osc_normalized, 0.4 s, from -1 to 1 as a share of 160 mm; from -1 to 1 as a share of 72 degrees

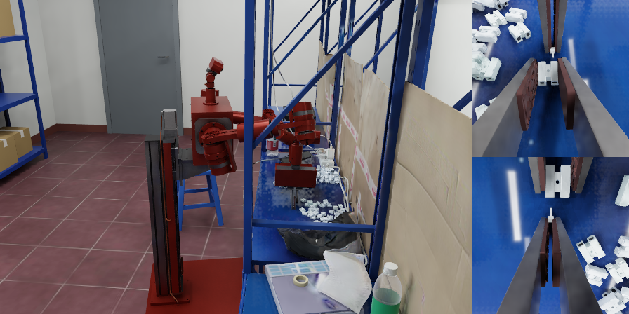R 375 -242 13, 0 1 -100, 98 -18 -1, 2. L 388 -197 17, -14 -78 -61, -99 17 0, 16. Base. Camera -24 -1785 804, 10 93 -34, 99 -10 0

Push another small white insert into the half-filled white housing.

[0.003, 0.013, 0.013, 0.000, 0.000, 0.000, 1.00, 0.000, 0.000, 0.000, 0.000, 0.000, 0.000, 0.84, 0.000, 0.000, 0.000]
